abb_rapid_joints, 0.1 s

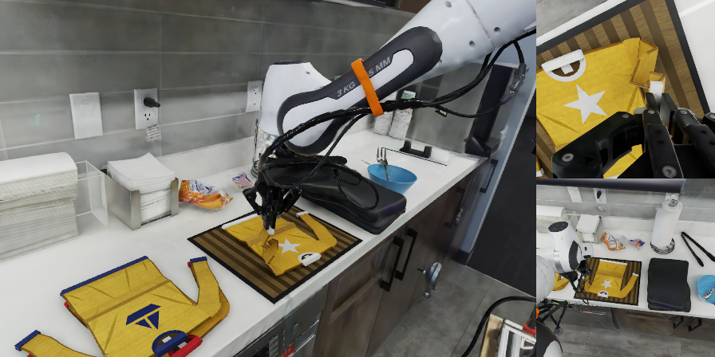R joints 1 10 5 -123 -3 134 39, 564 55 122, 1 -2 -100, 53 85 -1, 10. Camera 181 638 538, 52 -75 -41, -79 -60 11
MoveAbsJ [1.3,10.0,4.7,-122.8,-3.0,134.5,39.2], vmax, fine, tool0;
g_MoveTo 10.1;

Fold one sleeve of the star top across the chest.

MoveAbsJ [-4.3,3.8,3.9,-130.9,-0.1,135.7,13.2], vmax, fine, tool0;
g_MoveTo 0.0;
